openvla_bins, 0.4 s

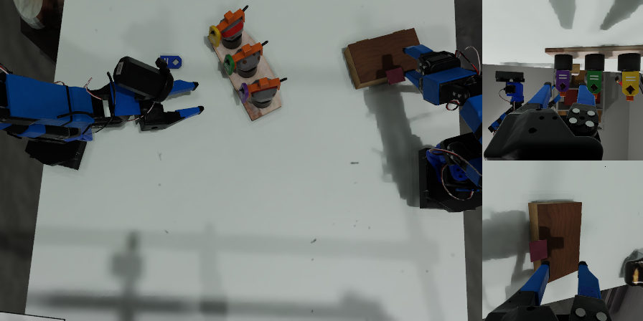R 278 -157 656, -15 -41 90, -22 -87 -44, 32. L -82 -99 668, 89 -11 45, -21 -96 19, 35. Camera 722, 0 -16 -99

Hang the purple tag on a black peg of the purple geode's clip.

128 128 128 128 128 128 74 121 130 128 128 126 129 80
